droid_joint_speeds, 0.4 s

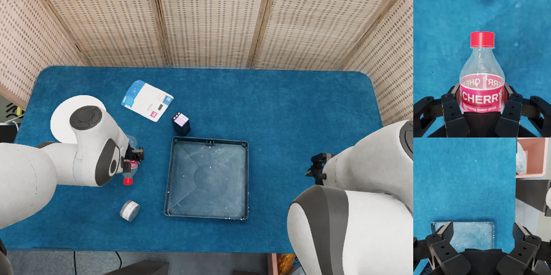R joints 0 -41 1 -154 1 113 45, 331 -242 301, 1 0 -100, -100 -2 -1, 85. L joints 3 9 0 -150 1 158 126, 432 272 53, -1 0 -100, -20 98 0, 55. Camera 216 -14 875, 37 4 -93, 10 -99 0

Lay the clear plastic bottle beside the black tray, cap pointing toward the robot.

[0.00, 0.00, 0.00, 0.00, 0.00, 0.00, 0.00, 0.00, 0.00, 0.08, 0.00, 0.01, 0.00, 0.07, -0.01, 0.81]
